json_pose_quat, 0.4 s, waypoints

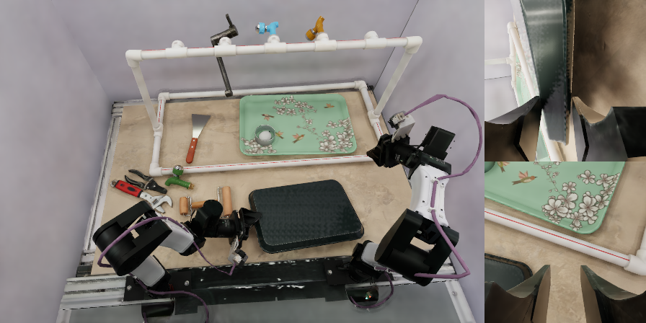R 324 -395 183, 81 32 -49, 35 -94 -4, 30. L 169 -6 59, 1 -93 -37, -22 36 -91, 31. Camera -155 42 971, 51 -2 -86, -7 -100 -2
{"right": {"position": [0.324, -0.395, 0.183], "rotation": [0.107, -0.853, -0.142, -0.491], "gripper": 0.030}, "left": {"position": [0.169, -0.006, 0.059], "rotation": [0.058, 0.095, -0.822, 0.559], "gripper": 0.031}}

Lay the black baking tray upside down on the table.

{"right": {"position": [0.326, -0.403, 0.178], "rotation": [0.087, -0.858, -0.141, -0.486]}, "left": {"position": [0.168, 0.007, 0.030], "rotation": [-0.001, 0.064, -0.839, 0.540], "gripper": 0.000}}
